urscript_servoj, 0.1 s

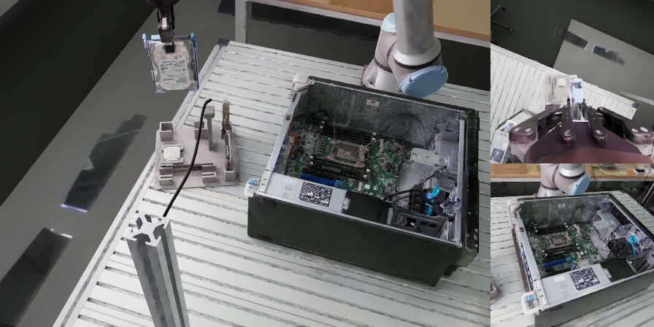R joints 25 -71 69 -89 -90 -177, 393 -518 315, 0 0 -100, -93 -38 0, 25. Camera 1239 -78 998, -62 -19 -76, -30 95 1
servoj([0.4335, -1.2387, 1.2069, -1.5514, -1.5672, -3.0912])
rq_move(184)

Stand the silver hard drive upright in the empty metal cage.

servoj([0.4328, -1.2455, 1.1488, -1.4851, -1.5660, -3.0919])
rq_move(255)
